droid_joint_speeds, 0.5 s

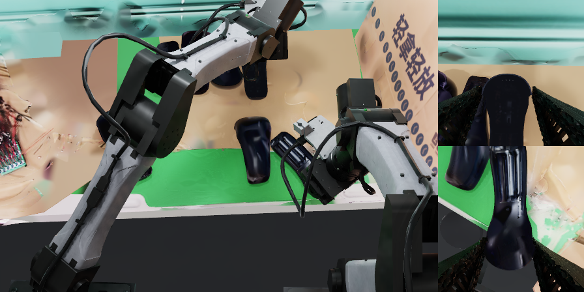R joints 2 72 39 -47 -6 -36, 219 -205 44, 17 11 -98, 62 -79 2, 68. L joints -36 146 124 -34 -26 -33, 541 -73 39, 67 5 -74, 7 -100 0, 81. Camera -237 -23 931, 51 1 -86, 3 -100 0

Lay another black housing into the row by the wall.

[0.00, -0.04, 0.09, -0.13, 0.00, 0.00, 0.46, -0.04, -0.44, -0.45, -0.01, -0.06, -0.04, 0.13]
